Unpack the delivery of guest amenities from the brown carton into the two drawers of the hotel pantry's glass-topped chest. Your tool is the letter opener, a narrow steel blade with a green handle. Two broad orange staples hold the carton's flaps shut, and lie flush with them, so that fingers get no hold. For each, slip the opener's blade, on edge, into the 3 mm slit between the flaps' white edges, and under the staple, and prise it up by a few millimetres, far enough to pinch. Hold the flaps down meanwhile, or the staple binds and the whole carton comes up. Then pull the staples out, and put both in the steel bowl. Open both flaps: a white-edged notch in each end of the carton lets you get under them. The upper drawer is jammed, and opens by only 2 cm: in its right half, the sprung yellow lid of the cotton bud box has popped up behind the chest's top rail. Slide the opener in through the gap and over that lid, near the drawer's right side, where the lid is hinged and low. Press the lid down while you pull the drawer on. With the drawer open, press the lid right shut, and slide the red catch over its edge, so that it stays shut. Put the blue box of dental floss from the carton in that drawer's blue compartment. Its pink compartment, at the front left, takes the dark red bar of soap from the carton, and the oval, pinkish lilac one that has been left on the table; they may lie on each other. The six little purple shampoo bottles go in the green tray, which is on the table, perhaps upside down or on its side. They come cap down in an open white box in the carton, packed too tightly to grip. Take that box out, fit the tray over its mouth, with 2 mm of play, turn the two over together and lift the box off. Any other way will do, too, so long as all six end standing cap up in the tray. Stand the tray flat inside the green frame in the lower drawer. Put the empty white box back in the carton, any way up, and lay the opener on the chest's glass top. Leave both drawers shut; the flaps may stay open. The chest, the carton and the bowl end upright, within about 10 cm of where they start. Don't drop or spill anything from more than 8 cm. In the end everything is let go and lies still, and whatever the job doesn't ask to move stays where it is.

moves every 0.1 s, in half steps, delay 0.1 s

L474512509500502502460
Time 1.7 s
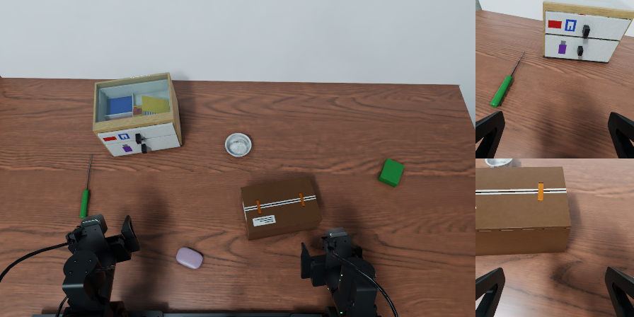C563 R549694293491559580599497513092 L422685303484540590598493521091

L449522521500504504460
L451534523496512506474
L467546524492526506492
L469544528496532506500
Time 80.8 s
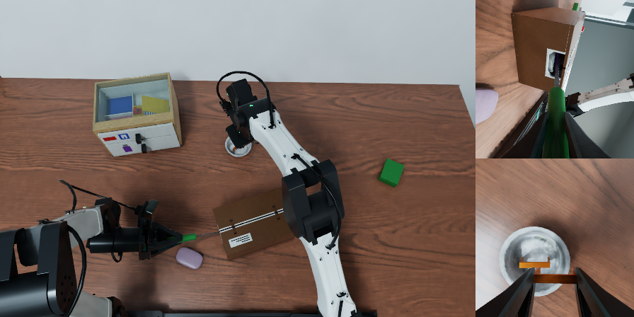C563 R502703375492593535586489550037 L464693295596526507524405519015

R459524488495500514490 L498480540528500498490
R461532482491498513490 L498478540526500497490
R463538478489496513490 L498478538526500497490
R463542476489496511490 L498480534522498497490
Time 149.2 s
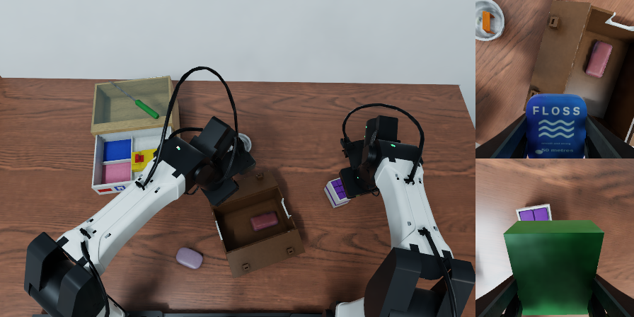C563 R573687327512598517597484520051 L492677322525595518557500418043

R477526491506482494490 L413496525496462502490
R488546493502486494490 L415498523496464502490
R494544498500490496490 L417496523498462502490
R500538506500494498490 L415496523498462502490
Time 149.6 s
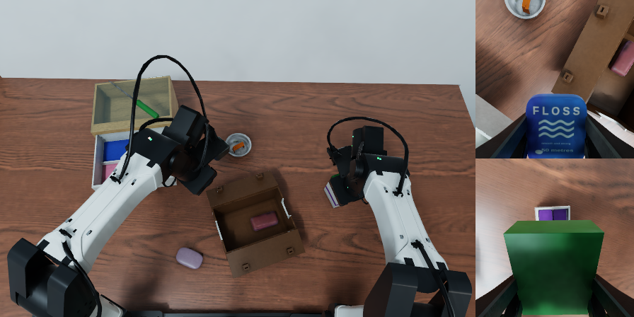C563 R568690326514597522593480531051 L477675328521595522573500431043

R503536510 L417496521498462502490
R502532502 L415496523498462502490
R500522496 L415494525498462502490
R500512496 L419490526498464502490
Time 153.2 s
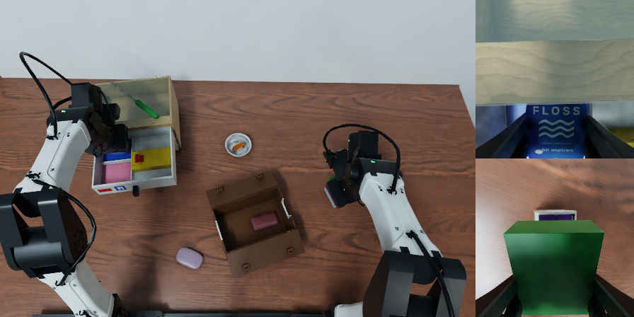C563 R568695327514596523592479533051 L416690359498595532599499510043

L494536492492494500490
L494534492492494500490
L494534492492494500490
L494528492494496500490
L496518494
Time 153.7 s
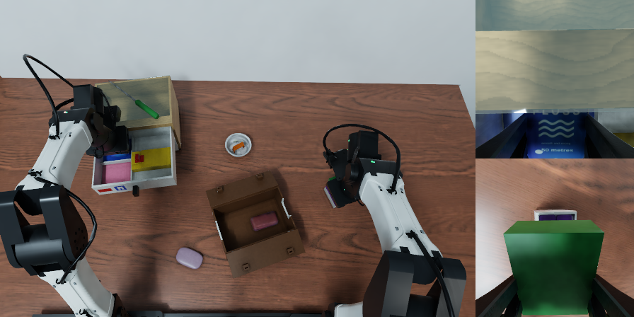C563 R568695327514596523592479533051 L416693358497595530599499512044

L496506498
hold
hold
hold
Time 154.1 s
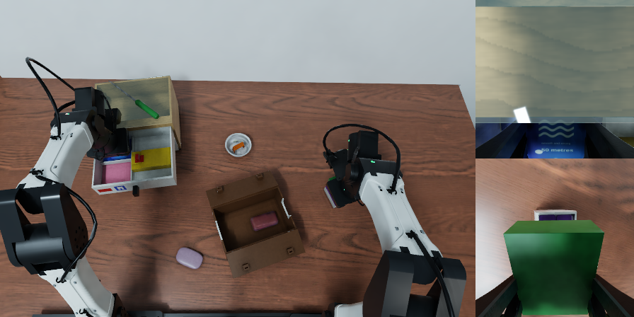C563 R568695327514596523592479533051 L416694358497596529599500513044

hold
hold
L502500500500500500514
L500500500500500500512
L500500500500500500511
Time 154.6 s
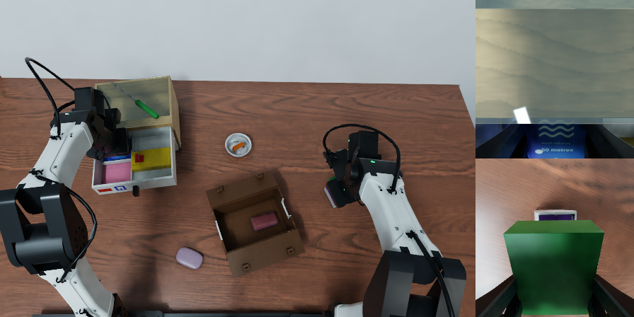C563 R568695327514596523592479533051 L415694358497596529599500513049

hold
hold
hold
R500508502 L500478500
R500518504498500498490 L500456500
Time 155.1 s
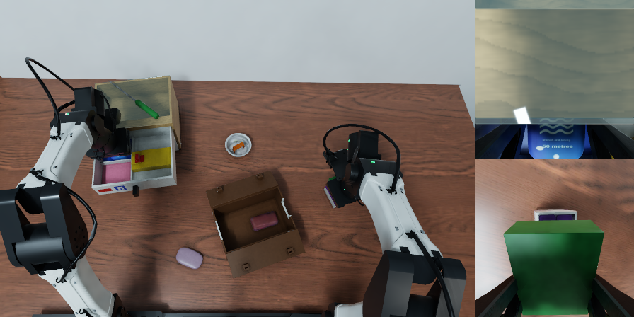C563 R568695327514596523592479533051 L415694358497596529599500513055

R500522504 L500426498
R500522502 L500400506506500502500
R500512502 L499412510510500501500
R502510502 L503404510512502501500
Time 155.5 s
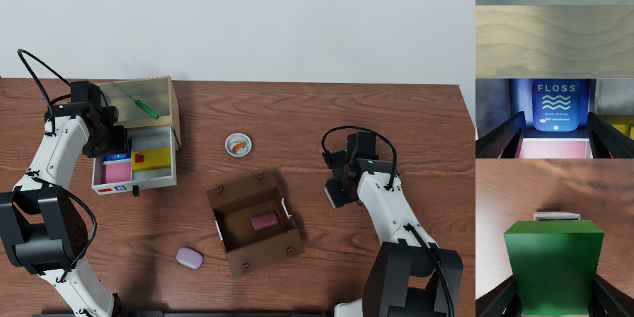C563 R568699328514597522592479533051 L416688356497597524599500513055

R502512502 L506394502510502501500
R502512502 L506388506514504501500
R502510502 L534408504516514501500
R504504504 L564432493514524501500
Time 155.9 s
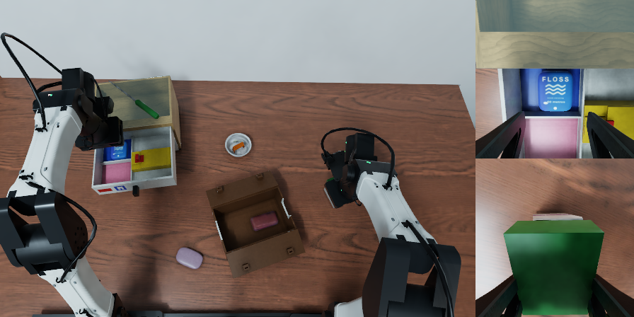C563 R569701328514597522592479533051 L416679355497597524599500513055

R504500506 L583444483512532501500
R507498510 L599456477510540501500
R507496514 L601472470508540500500
R507494516 L597482473506540500500
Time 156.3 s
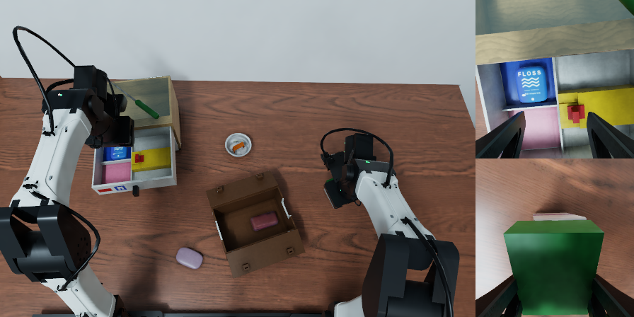C563 R569702328513597520592480533051 L426675353499596526600501501055

R507492518498500502490 L599482473506540498500
R507492518492500506490 L601480472508542498500
R507494518488500509490 L601478472510542495500
R507496516487502511490 L603478470508542496500
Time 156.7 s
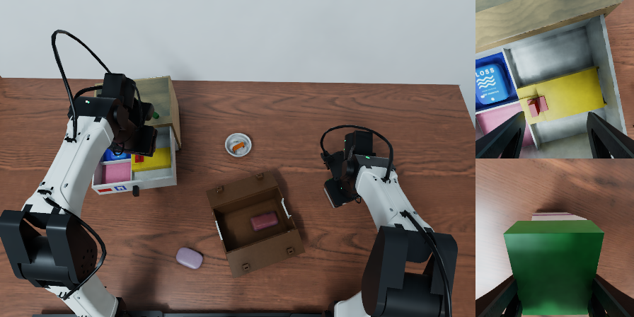C563 R569703329512598516592482534051 L440677349503597525598501483055

R505500512487502513490 L600480468508542494500
R503496514489502513490 L600482466508540494500
R503492516489500513490 L598482463508540494500
R503492516489500515490 L598482463508542494500
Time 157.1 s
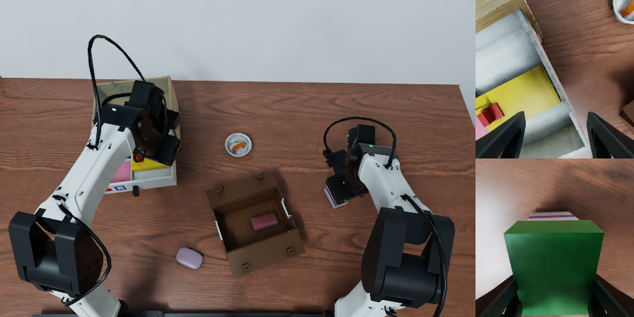C563 R570705329508600506594491534051 L455679345508597524594501465055

R503492518491500515490 L596480461506542494500
R501492516497500510490 L596482459506542494500
R499492516500500506490 L596482457506542494500
R501492512 L594484455506540494500
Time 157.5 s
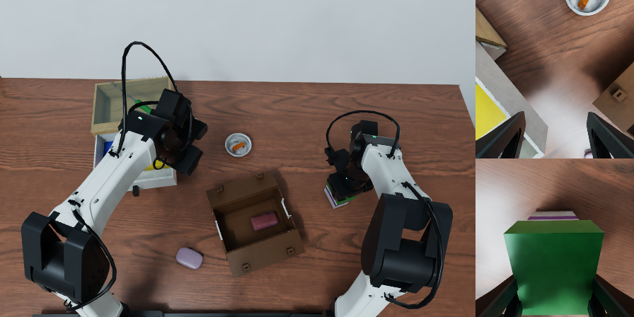C563 R570706329503600499594498534051 L467680341512597523587501450055

R501494512 L594484455506540494500
R501494512 L593486451506540494500
R500496508 L591488451504540492500
R500496508 L589490447502540494500
